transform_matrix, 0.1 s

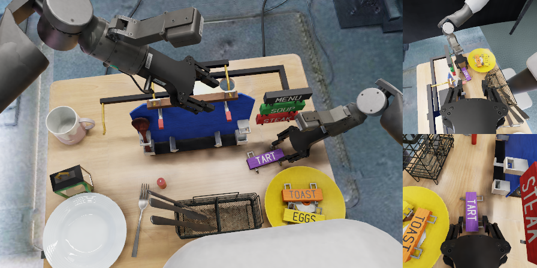R 349 -209 46, -13 75 -65, 98 18 1, 41. L 370 -9 384, -24 -77 -60, -96 29 1, 43. Camera 96 43 912, 36 -5 -93, -13 -99 0
right matrix: -0.125 0.983 -0.134 0.349 0.635 0.183 0.750 -0.209 0.762 0.009 -0.647 0.046; gripper: 0.041
left matrix: -0.164 -0.957 -0.241 0.370 -0.573 0.291 -0.766 -0.009 0.803 0.012 -0.596 0.384; gripper: 0.043

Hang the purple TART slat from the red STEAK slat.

right matrix: -0.124 0.983 -0.133 0.347 0.636 0.182 0.750 -0.198 0.761 0.008 -0.648 0.037; gripper: 0.042
left matrix: -0.165 -0.956 -0.242 0.369 -0.573 0.293 -0.766 -0.009 0.803 0.012 -0.596 0.384; gripper: 0.044
